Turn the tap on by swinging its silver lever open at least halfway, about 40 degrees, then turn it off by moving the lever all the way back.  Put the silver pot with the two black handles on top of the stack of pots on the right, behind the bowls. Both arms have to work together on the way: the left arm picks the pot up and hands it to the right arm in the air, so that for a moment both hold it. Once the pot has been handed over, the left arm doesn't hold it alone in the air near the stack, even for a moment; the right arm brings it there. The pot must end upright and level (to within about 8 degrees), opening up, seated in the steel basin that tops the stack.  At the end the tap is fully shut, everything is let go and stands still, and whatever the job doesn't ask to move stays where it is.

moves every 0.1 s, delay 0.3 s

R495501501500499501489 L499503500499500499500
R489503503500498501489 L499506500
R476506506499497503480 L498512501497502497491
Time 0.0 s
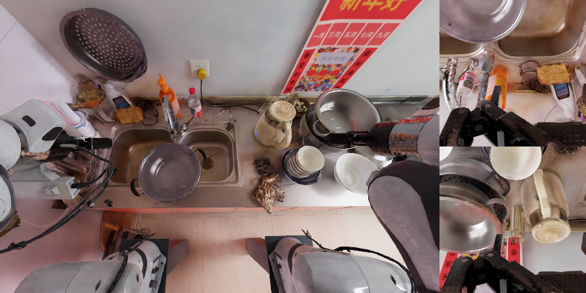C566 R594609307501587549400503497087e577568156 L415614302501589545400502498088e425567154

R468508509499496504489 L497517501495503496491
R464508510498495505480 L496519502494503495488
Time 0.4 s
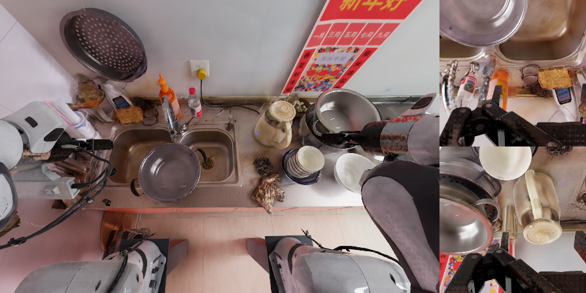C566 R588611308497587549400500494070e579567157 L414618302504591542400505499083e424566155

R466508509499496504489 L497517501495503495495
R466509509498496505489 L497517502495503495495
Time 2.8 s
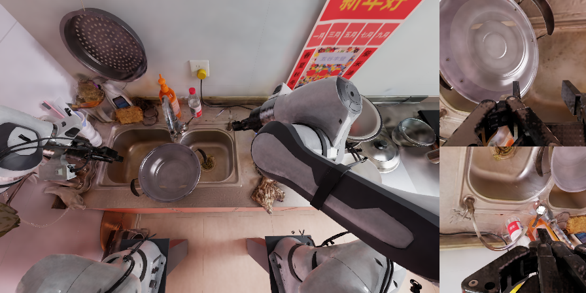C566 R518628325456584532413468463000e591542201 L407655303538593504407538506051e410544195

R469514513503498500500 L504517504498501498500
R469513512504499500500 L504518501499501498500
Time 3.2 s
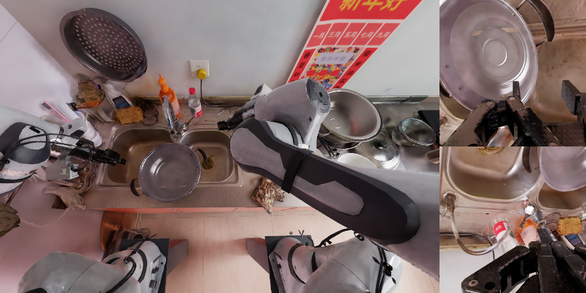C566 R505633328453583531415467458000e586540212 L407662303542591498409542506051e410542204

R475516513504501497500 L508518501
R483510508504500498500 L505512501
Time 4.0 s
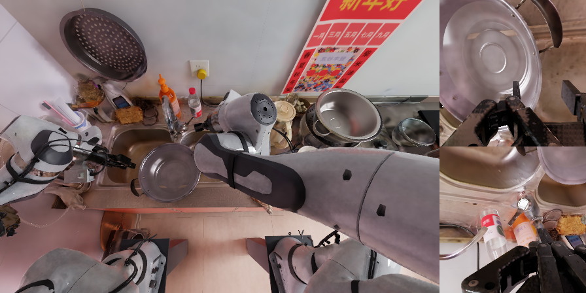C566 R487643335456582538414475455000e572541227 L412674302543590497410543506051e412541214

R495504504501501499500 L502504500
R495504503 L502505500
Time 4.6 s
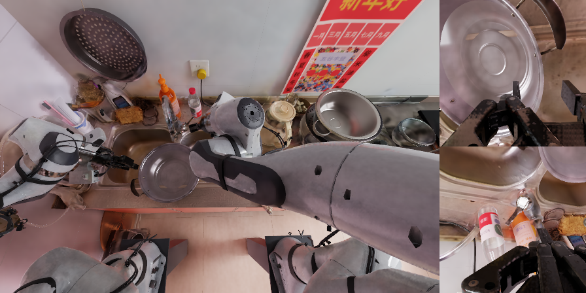C566 R483646337458581540414478454000e569542231 L413676302543590497410543506051e412541216

hold
hold
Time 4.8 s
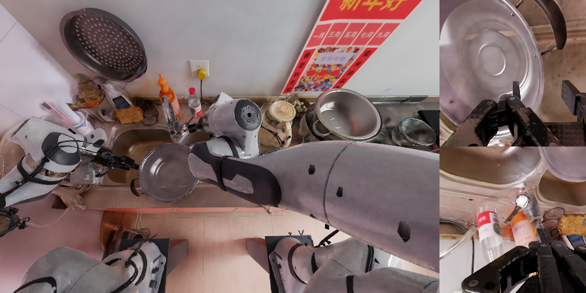C566 R482646338458581541414479454000e568542232 L413677302543590497410543506051e413541217

hold
R497504507502501500500
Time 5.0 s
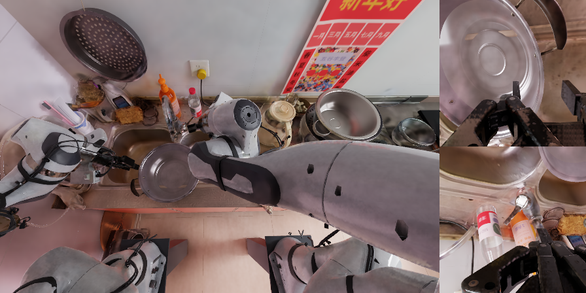C566 R482646338458581541414479454000e568542232 L413677303543590497410543506051e413541217

R494507513503501500500
R489514523505501499500
R486517529506501499500
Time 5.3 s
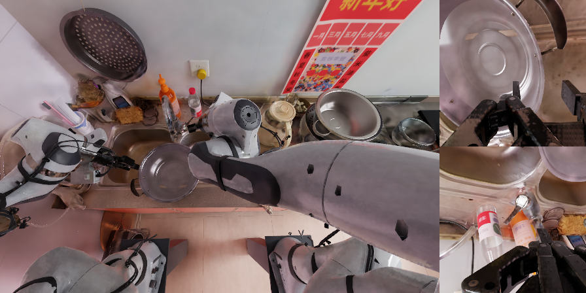C566 R482646338458581542414479454000e567542233 L414677303543590498410543506051e413541217

R488514526505501499500
R488514524505501500500
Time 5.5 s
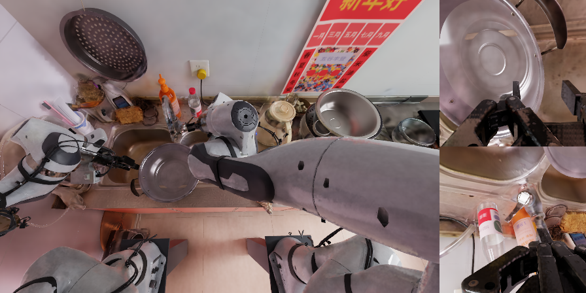C566 R481648341459580544413480454000e565543236 L414677303543590498410543506051e413541217

R487512526506501500500
R488515525505501499500
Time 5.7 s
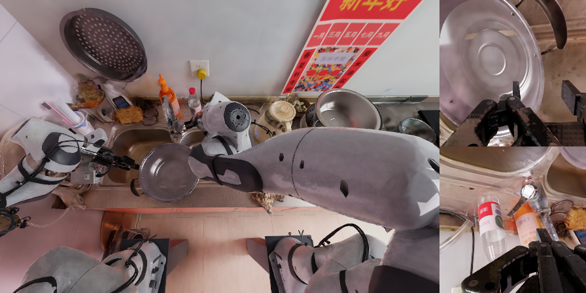C566 R478652347459578548413483454000e561546242 L414677303543590498410543506051e413541217

R487518525505501499500
R487515526506501500500
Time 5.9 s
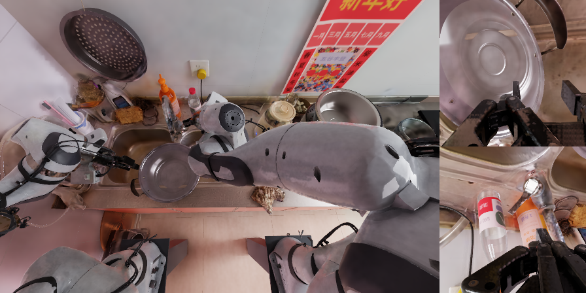C566 R476654352460576550413485454000e557548246 L414677303543590498410543506051e413541217

R490514522505501500500
R490521517504502500500
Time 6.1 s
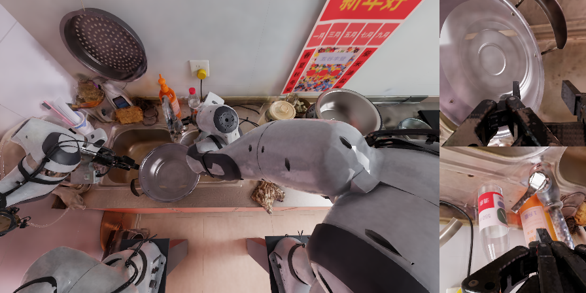C566 R473658357461575553412487454000e552552250 L414677303543590498410543506051e413541217

R488522515504503501500
R487527516504503501500
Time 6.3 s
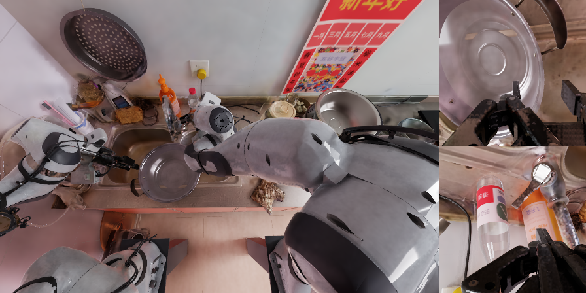C566 R471661362461573557412489454000e547555253 L414677303543590498410543506051e413541217

R488528516504502501500
R491519516
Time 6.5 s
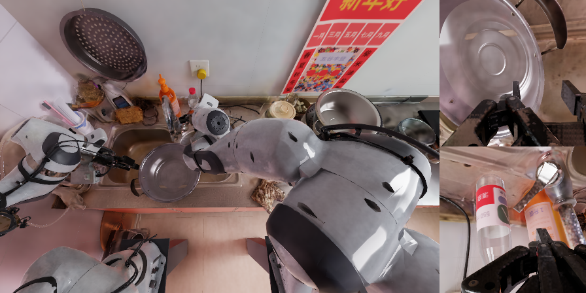C566 R469665365461571559411489455000e543560256 L414677303543590498410543506051e413541217

R493513514
R498512511499502498500
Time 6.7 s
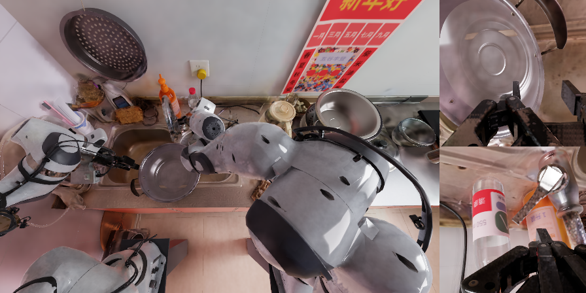C566 R466672368462569561411490456000e537565258 L414677303543590498410543506051e413541217

R502512508498502496500
R505510504498503495500
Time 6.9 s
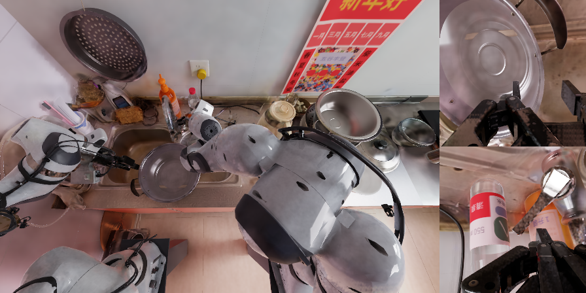C566 R464676370462568562411490456000e534569261 L414677303543590498410543506051e413541217

R508509503497503495500
R511511502497504494500
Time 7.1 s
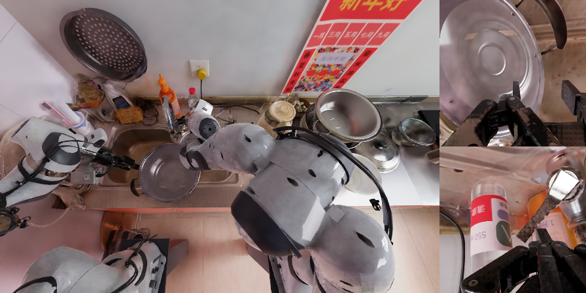C566 R464678373464570562410491458000e533572262 L414677303543590498410543506051e413541217

R511512502497504494500
R509512500497504494500
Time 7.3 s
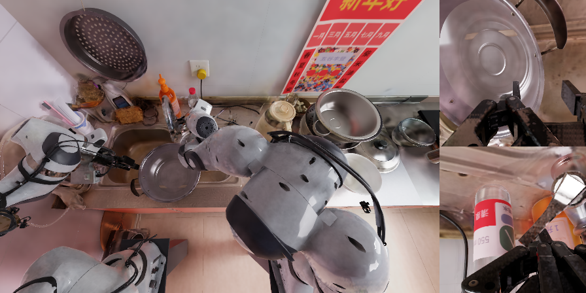C566 R465680373467572561409493459000e531573261 L414677303543590498410543506051e413541217

R509512498496504494500
R510511498495504494500
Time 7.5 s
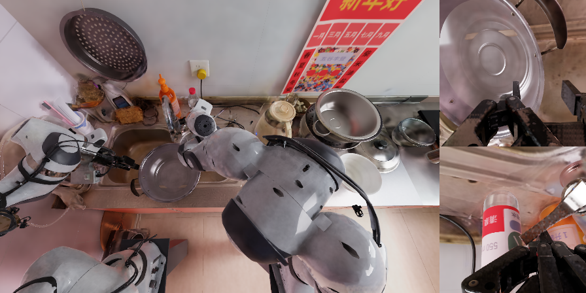C566 R468682374472575560408496462000e529573259 L414677303543590498410543506051e413541217

R509510498495504495500
R507507498497503497500
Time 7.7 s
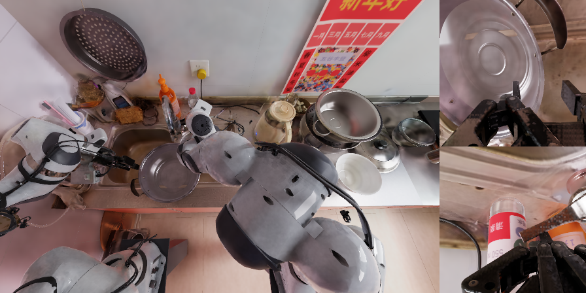C566 R469685374476577559407499464000e526574257 L414677303543590498410543506051e413541217

R505503498498502498500
R503494495
